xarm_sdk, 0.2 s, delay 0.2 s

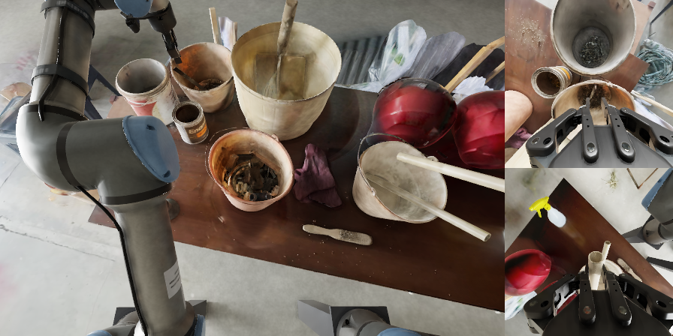R 307 -538 358, -7 -15 -99, -55 83 -9, 26. L 838 252 232, 2 -5 -100, 97 25 0, 26. Camera 151 1 790, 43 -1 -90, 0 -100 0
right.set_servo_cartesian([307.0, -538.0, 357.7, -174.9, -8.0, -147.2])
right.set_gripper_position(249)
left.set_servo_cartesian([838.1, 252.5, 232.0, 179.9, 3.1, 104.6])
left.set_gripper_position(249)

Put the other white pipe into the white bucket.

right.set_servo_cartesian([311.7, -546.7, 330.2, -176.1, -9.7, -146.4])
right.set_gripper_position(0)
left.set_servo_cartesian([838.1, 252.5, 231.8, 179.9, 3.0, 104.6])
left.set_gripper_position(251)
